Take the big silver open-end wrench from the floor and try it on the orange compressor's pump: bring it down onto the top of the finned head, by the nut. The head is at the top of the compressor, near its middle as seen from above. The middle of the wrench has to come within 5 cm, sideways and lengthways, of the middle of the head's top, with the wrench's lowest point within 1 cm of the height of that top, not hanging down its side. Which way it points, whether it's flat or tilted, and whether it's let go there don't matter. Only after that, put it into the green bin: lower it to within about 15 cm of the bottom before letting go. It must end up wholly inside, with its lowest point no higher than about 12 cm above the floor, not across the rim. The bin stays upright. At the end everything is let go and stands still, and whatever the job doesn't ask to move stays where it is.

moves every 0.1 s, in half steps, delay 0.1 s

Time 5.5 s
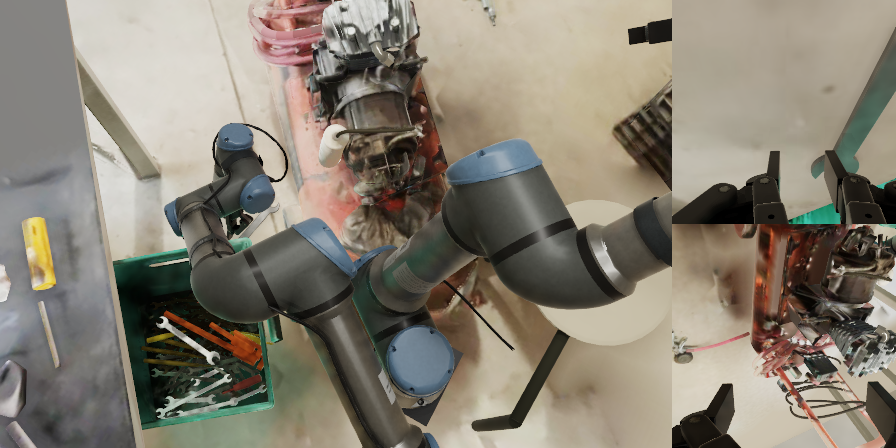C575 R607724376446579529417458463087 L432922355480588456587496452032

L508502502503500498500
L518502503504500495500
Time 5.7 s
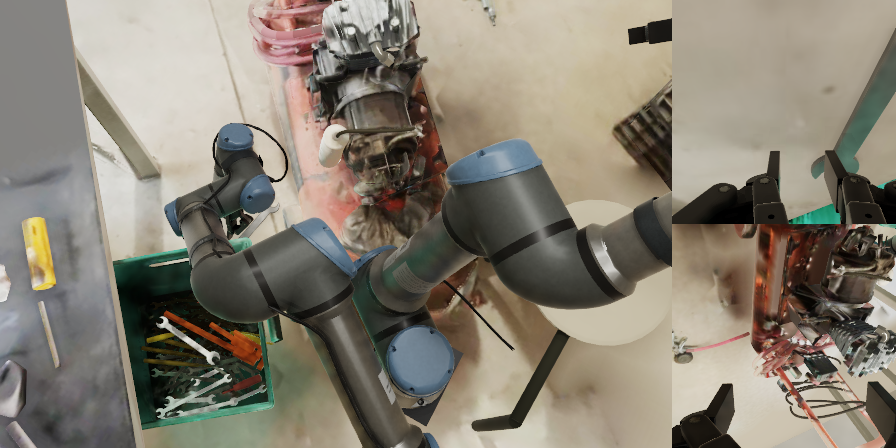C575 R607724376446579529417458463087 L432923355480588456587496452032

L544504506508500490500
L560502513510502486500
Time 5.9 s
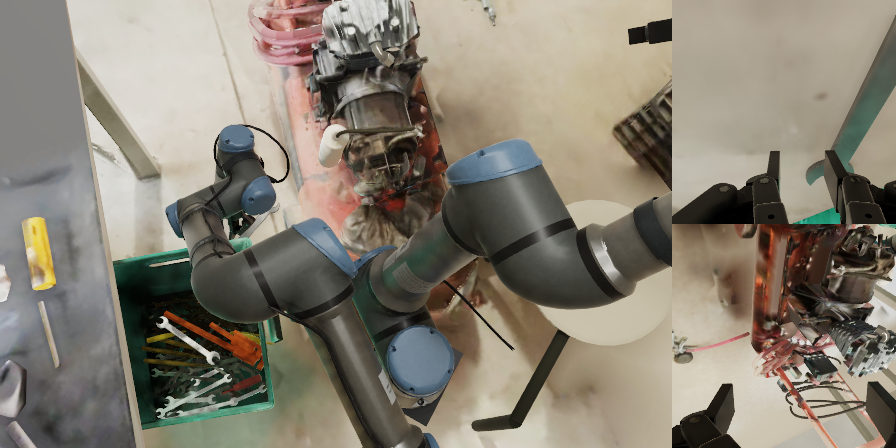C575 R607724376446579529417458463087 L435923355482589457587495452032

L564502512510502486500
L556500510510502489500
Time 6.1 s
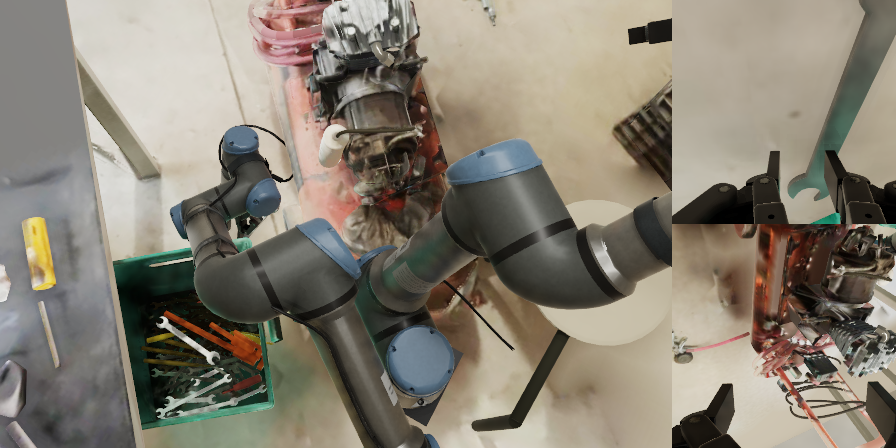C575 R607724376446579529417458463087 L440924356486591460587492451032

L537498507507500493500
L526498505506500494500
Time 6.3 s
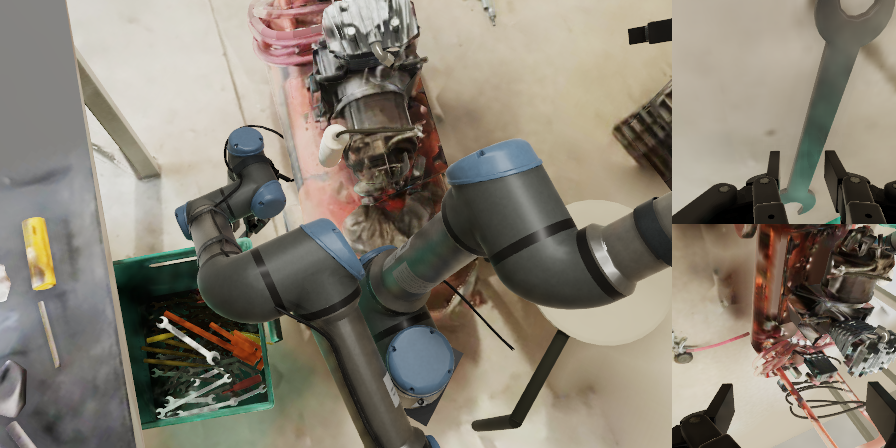C575 R607724376446579529417458463087 L445924357488592463586491450032

L509496504
L504496502
